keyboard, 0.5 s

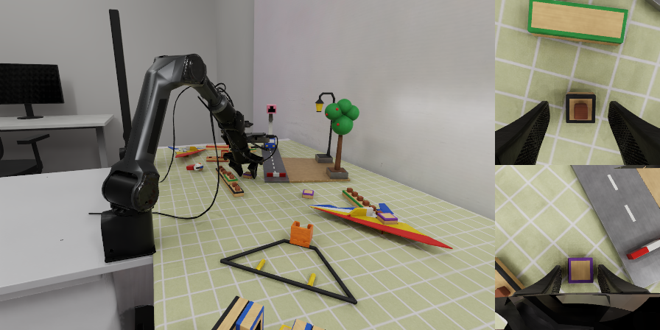R 2 304 927, 22 88 42, 90 -1 -44, 47. L -65 291 1295, 23 96 15, 54 1 -84, 60. Camera 319, 0 28 96, 100 -1 0

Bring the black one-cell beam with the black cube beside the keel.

L> d2 f5 w1 x59
